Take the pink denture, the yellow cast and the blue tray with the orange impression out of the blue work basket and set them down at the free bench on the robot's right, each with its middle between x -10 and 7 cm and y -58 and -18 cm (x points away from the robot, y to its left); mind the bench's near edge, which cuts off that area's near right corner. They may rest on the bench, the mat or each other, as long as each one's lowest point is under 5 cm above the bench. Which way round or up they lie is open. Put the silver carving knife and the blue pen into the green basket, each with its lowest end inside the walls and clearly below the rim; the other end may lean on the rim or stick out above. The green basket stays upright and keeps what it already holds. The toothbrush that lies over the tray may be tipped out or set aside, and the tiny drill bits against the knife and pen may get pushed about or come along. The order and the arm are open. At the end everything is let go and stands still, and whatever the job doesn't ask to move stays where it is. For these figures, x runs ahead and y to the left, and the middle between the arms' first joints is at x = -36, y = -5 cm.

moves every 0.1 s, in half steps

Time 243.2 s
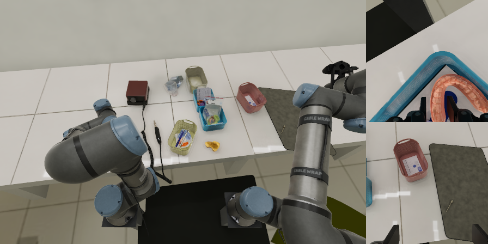C557 R635663379500589546600500500087 L416757360516594470407525527029

hold
hold
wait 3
L500500500500500500470
L500498500502500501470
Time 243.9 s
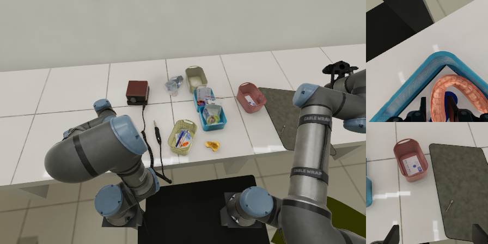C557 R635663379500589546600500500087 L417758360516594469407525527029

L500498500502500501470
hold
L500498500500500500486
L500500500500500500487
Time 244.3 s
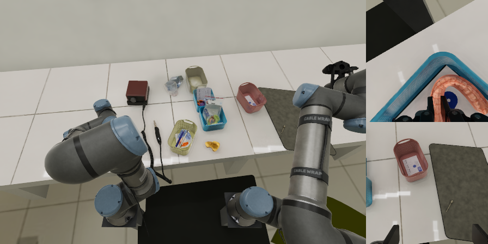C557 R635663379500589546600500500087 L417758360516594470407525527013

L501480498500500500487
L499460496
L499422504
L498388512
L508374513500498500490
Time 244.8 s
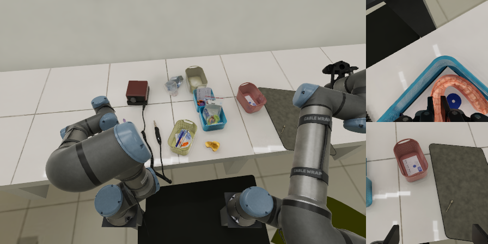C557 R635663379500589546600500500087 L416750360516594470407525527013

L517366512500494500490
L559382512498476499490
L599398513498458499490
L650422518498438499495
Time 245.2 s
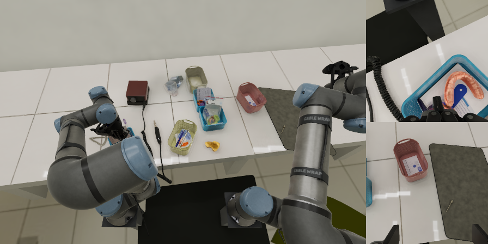C557 R635663379500589546600500500087 L422735362519594471405525519000

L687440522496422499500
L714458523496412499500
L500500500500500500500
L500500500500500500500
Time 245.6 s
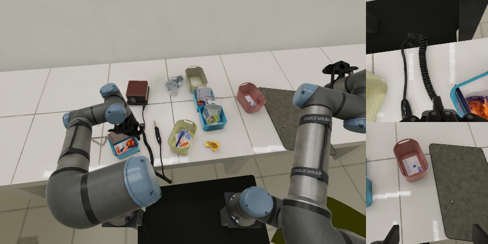C557 R635663379500589546600500500087 L442730365526594477404525492000

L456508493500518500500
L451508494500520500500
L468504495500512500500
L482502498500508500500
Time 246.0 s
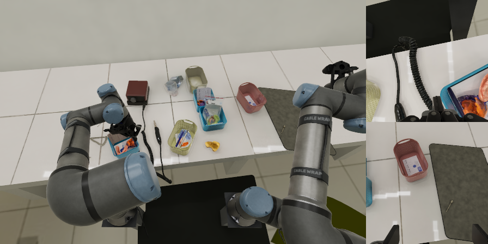C557 R635663379500589546600500500087 L437731364525594476403525499000

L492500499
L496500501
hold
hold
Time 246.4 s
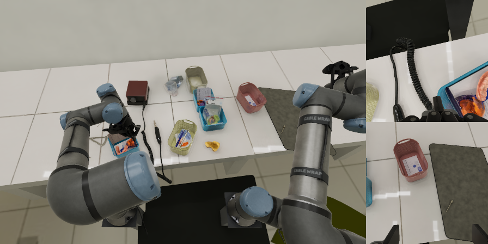C557 R635663379500589546600500500087 L436731364524594475403525500000

hold
hold
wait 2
L481506506505504504514
L462514512510512508506
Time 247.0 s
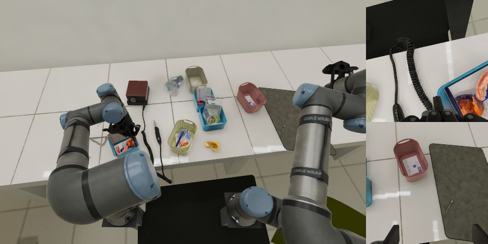C557 R635663379500589546600500500087 L436731364524594476403525501000

L426526525519524517518
L398536532528532524517
L388538535529536525512
L386538535529536525518
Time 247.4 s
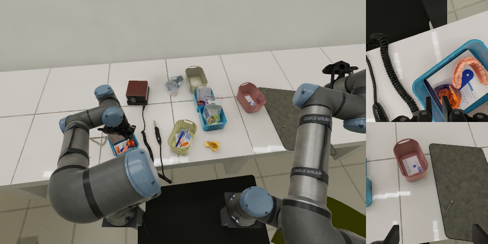C557 R635663379500589546600500500087 L425735368513598483402516514018

L407530529524530521510
L427522521519522517510
L453514513513514513500
L472508507506508506500
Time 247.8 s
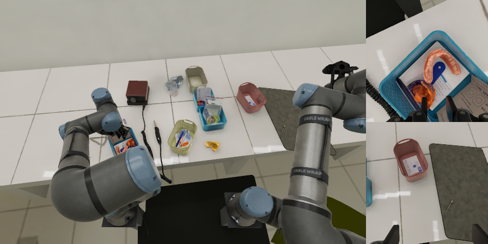C557 R635663379500589546600500500087 L416738371505599491403507525027

L484504503503504503500
L491502501
L496502499
hold
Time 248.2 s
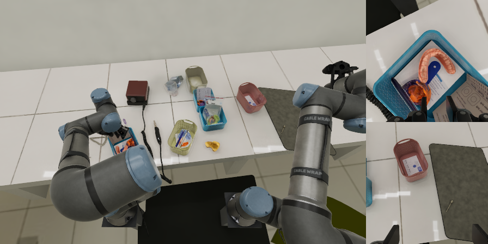C557 R635663379500589546600500500087 L414738371503600492404506526027

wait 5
L506518489493504502500
L514536477487506506500
L521560463478510507500
L526578454473510510500
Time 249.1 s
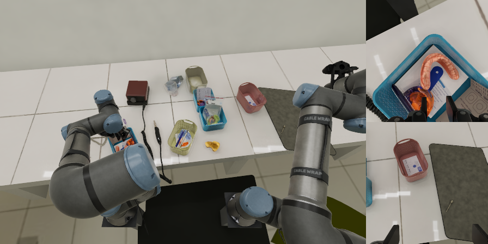C557 R635663379500589546600500500087 L416742369502599487404505528027

L522588455478508507500
L516590461484506505500
L510582470490504503500
L506572477
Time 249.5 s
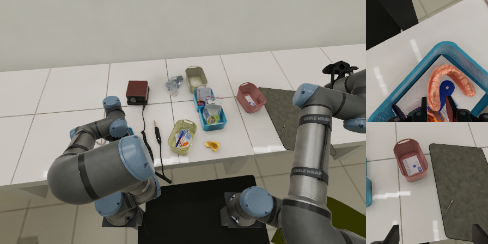C557 R635663379500589546600500500087 L418752364499598479405505531027

L504558482
L502546488
L501532492
L499520496
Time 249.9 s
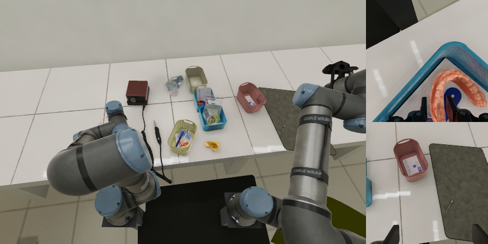C557 R635663379500589546600500500087 L418758362498598479405505531027

L499512497
L501506498
hold
hold
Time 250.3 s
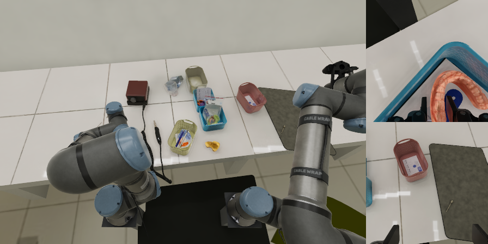C557 R635663379500589546600500500087 L418759362498598479405505531027

hold
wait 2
L499498502500500500472
L499498502500500500472
L499498502500500500472
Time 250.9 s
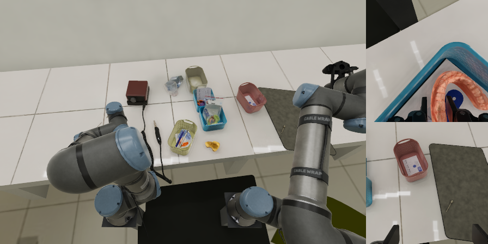C557 R635663379500589546600500500087 L418759362498598478405505531023

hold
L499498502500500500482
L500500500500500500482
L497480497500500500482
L496462492
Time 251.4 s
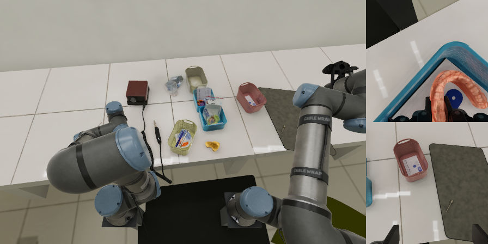C557 R635663379500589546600500500087 L418759362498598478405505531018

L496424499
L498394506
L506378508500498500490
L512370508500496500490
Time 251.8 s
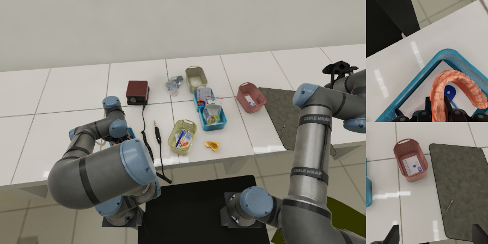C557 R635663379500589546600500500087 L418748362498598478405505531018

L552388509500480500490
L588408509500462500490
L639426514498442499490
L678440517498424499490
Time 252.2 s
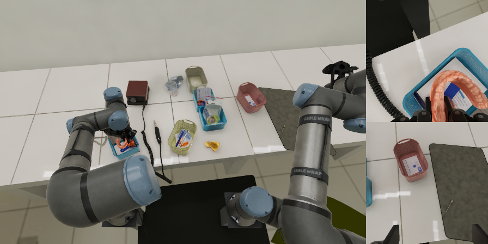C557 R635663379500589546600500500087 L427736364501598478402505518018

L707452519496414499490
L726462521496408501490
L734474520494404500490
L741482520494402498490
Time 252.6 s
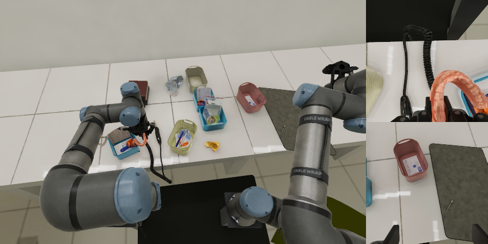C557 R635663379500589546600500500087 L453731367510597479402505480018

L743490520494402498490
L743494520496402499490
L745498521496402499490
L745498521494400498490
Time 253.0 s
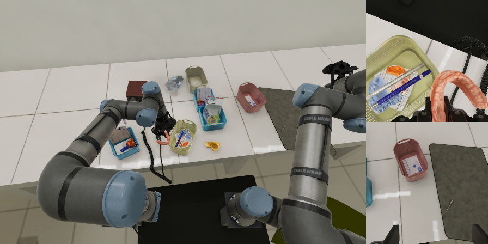C557 R635663379500589546600500500087 L482730370518597483419505442018

L745500521494400498490
L745500521494400498490
L745504521494400498490
L745510521496402499490
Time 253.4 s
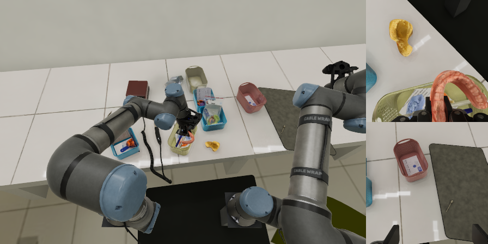C557 R635663379500589546600500500087 L511730373524597490449504414018

L743524520496402499490
L738538521496402499490
L722554520497406497490
L705564518497412497490
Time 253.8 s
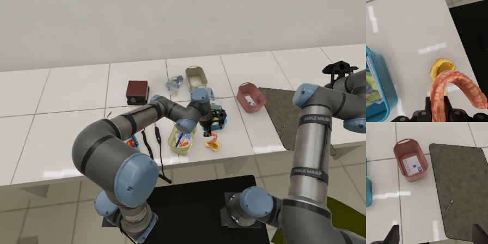C557 R635663379500589546600500500087 L539734376526597499488502401018

L675564514497424497490
L650560512497434497490
L607568508498448499490
L572576506498458499490
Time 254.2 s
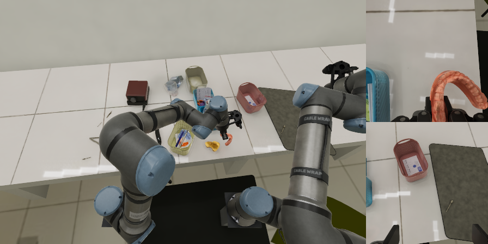C557 R635663379500589546600500500087 L558741378526596506517501401018

L543592504500472500490
L523604502500484500490
L510596501500492500490
L503588499
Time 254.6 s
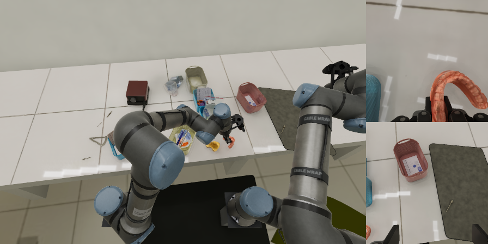C557 R635663379500589546600500500087 L562752378526596508525501403018

L501570498
L499556497
L499538497
L499524497
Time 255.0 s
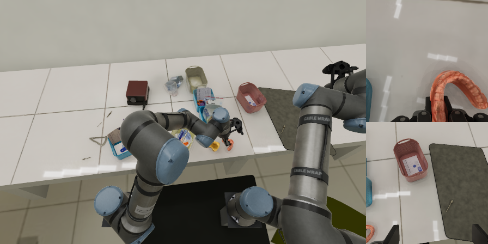C557 R635663379500589546600500500087 L562759378526596508526501403018

L499514497500500500514
L499508497500500500510
L498504499500500500510
L498502499500500500510
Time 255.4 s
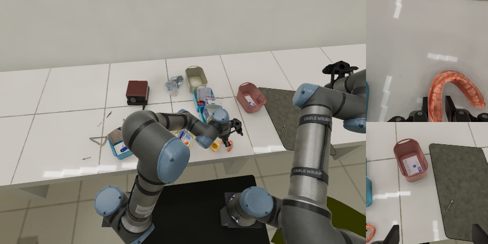C557 R635663379500589546600500500087 L562760378526596508526501403027

hold
hold
hold
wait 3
L494476498
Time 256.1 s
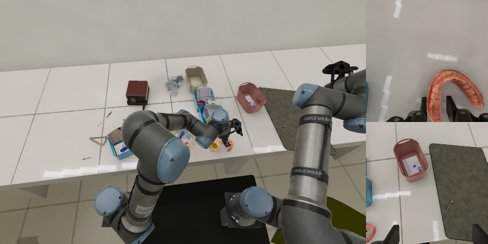C557 R635663379500589546600500500087 L562761378526596508526501403028

L489456496
L482426496
L475406492
L475408493500500500539
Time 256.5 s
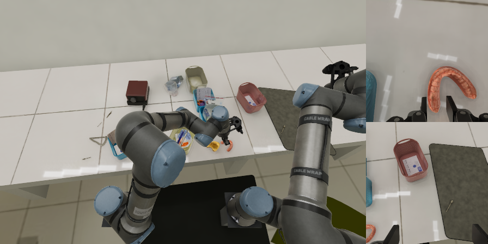C557 R635663379500589546600500500087 L560753377526596508526501403028

L475418493500498500539
L456430493497498501539
L434440494497496503538
L393436492494494504522
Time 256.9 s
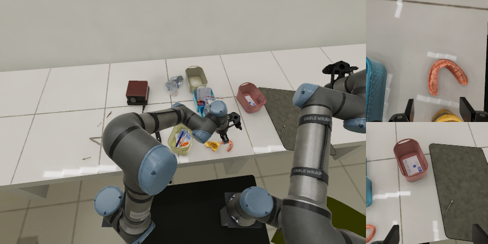C557 R635663379500589546600500500087 L555744377525597508527501404063

L357430491494494506507
L319430490493492508500
L295434488490490509500
L278448487490490509500
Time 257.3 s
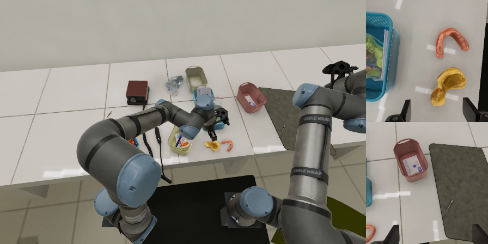C557 R635663379500589546600500500087 L535736376522597505530499405067

L268464485490490509500
L262478485490490509500
L260490485490490509500
L258496484490488509500
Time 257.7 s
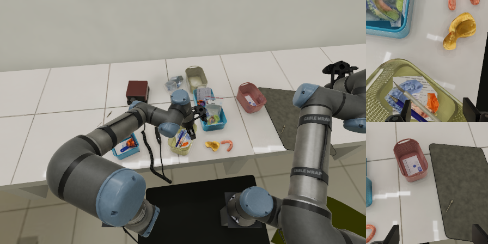C557 R635663379500589546600500500087 L506732375517598502534496406067

L258500484490488511500
L256502483490488511500
L256502483490490511500
L256504483490490509500
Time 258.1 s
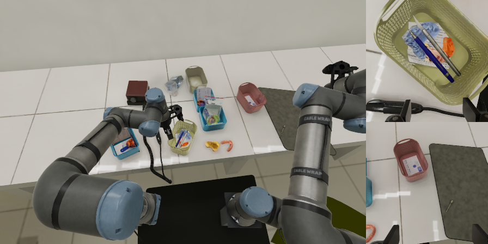C557 R635663379500589546600500500087 L476732374513599499539494408067

L258506484490490509500
L260510485490490509500
L260512483490488509500
L277518484490490509500
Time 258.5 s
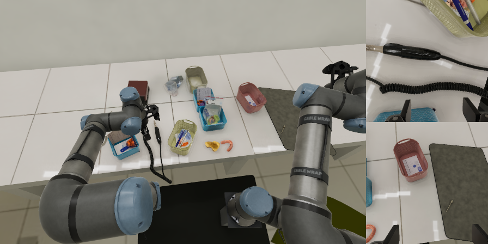C557 R635663379500589546600500500087 L447733372509600496543492410067

L291522485490490509500
L322524487493492508500
L348524488494494506500
L387522491494494504500
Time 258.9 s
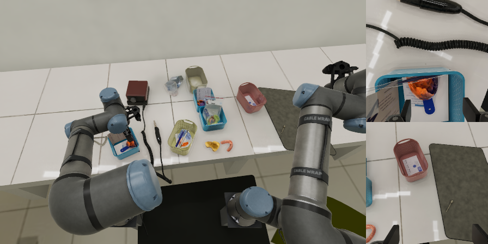C557 R635663379500589546600500500087 L424735371505600493546491412067

L415518494497496503500
L446512496
L469508498
L484506499
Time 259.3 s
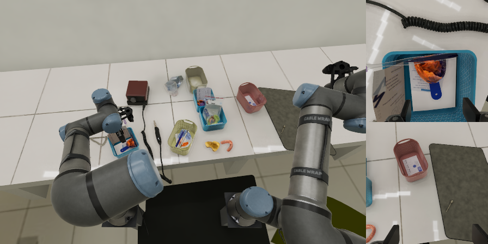C557 R635663379500589546600500500087 L417737370505600492548491413067

L494504500
hold
hold
hold
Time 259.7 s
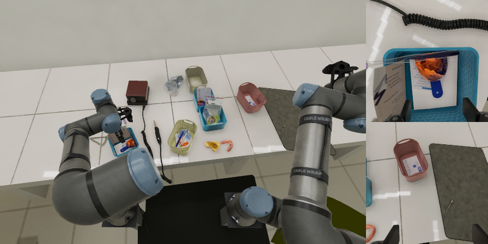C557 R635663379500589546600500500087 L416738370504600492548491413067

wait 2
L512514502
L520530503502502501500
L532554507
L542572508504504501500
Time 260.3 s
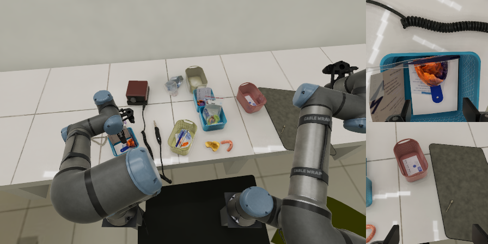C557 R635663379500589546600500500087 L418741371504600492547491412067

L537582509
L532584507
L522584503
L512580502
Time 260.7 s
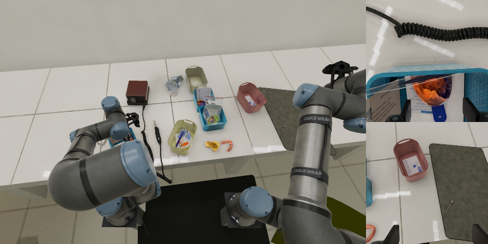C557 R635663379500589546600500500087 L422751372504600493546492412067

L506570500
L502560501
L502548501
L500538500
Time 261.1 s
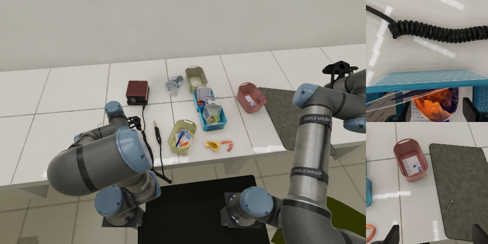C557 R635663379500589546600500500087 L422758372504600493546492412067

L500526500
L500516500
L500508500
hold
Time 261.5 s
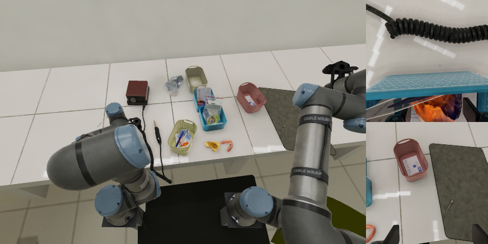C557 R635663379500589546600500500087 L422761372504600493546492412067

hold
hold
hold
hold
L500498500502500501460
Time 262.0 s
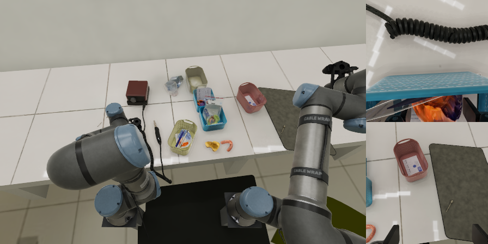C557 R635663379500589546600500500087 L422761372504600493546492412067

L500498500502500501460
L500498500502500501460
hold
L487490495500500500460
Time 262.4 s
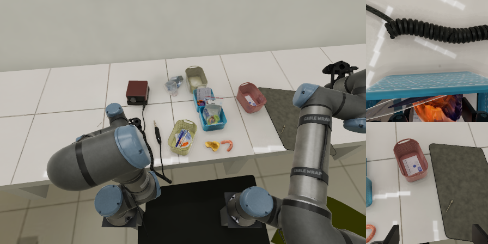C557 R635663379500589546600500500087 L422761372503600494546493412061

L474480489500500500460
L470448488500500500460
L472418488
L492382493
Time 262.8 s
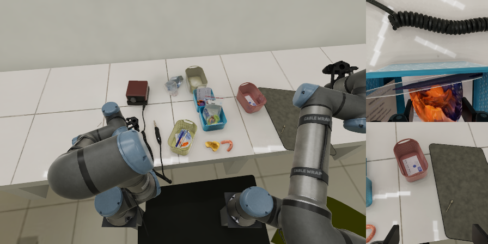C557 R635663379500589546600500500087 L420756370504600494546493412061

L512356496
L566362499499506502490
L613376503500510500490
L661406505500514500490
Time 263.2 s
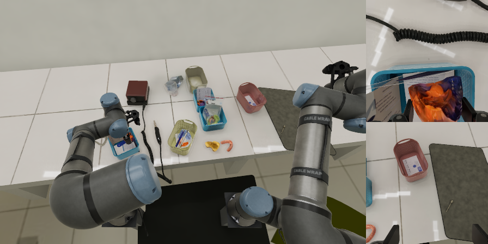C557 R635663379500589546600500500087 L426740370503600494545493411061

L694430508500516500490
L717452509498516499490
L728466509498518499490
L734480509498518499490
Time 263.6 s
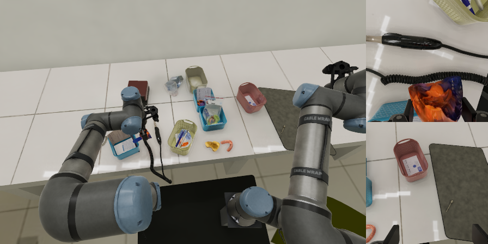C557 R635663379500589546600500500087 L450733372503600494538493408061

L738488508500518500490
L741494507500518500490
L743496508500518500490
L743498508500518500490
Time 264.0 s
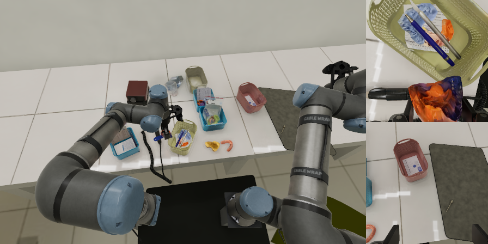C557 R635663379500589546600500500087 L479732373502600493531493405061

L743500508500518500490
L743502508500518500490
L743504508500518500490
L743512508500518500490
